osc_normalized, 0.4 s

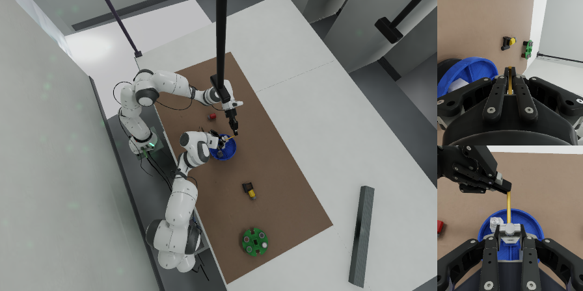R 476 43 250, 63 1 -78, 2 -100 1, 31. L 580 57 215, -14 -88 -46, 1 -47 88, 7. Camera 273 -331 1453, 13 28 -95, 91 -42 0

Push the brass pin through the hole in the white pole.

[0.000, 0.000, 0.000, 0.000, 0.000, 0.000, 1.00, -0.029, -0.007, -0.006, -0.003, 0.023, 0.011, 0.99]
